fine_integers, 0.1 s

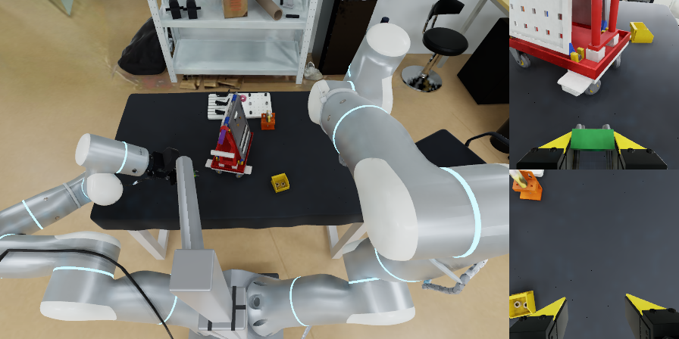R 519 -329 251, 17 3 -99, 19 -98 0, 48. L 456 197 54, 23 -69 -69, -95 -32 1, 30. Camera -115 -42 965, 55 -1 -84, 1 -100 2
51889,-32938,25054,-30999,-2972,-2689,4799,45609,19739,5368,20540,-14607,8739,2975

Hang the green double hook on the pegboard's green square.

51906,-32932,25061,-31010,-2978,-2689,4816,45519,19704,7974,20505,-14899,8819,0
